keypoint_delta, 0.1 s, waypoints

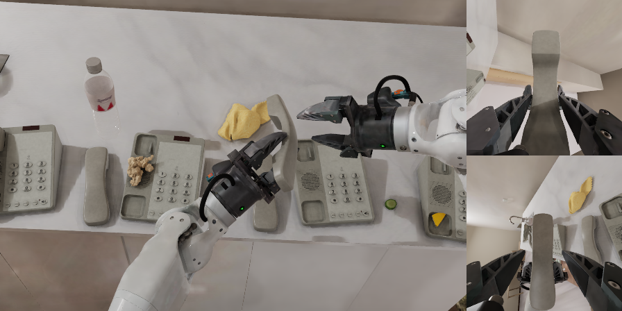R 167 588 552, -80 46 39, 50 87 1, 63. L 130 608 521, 72 -42 55, -50 -87 -1, 45. Camera 862, 4 77 63, 100 -5 0

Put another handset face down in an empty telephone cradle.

R481511507498496502502504502 L500499500523540500478462500
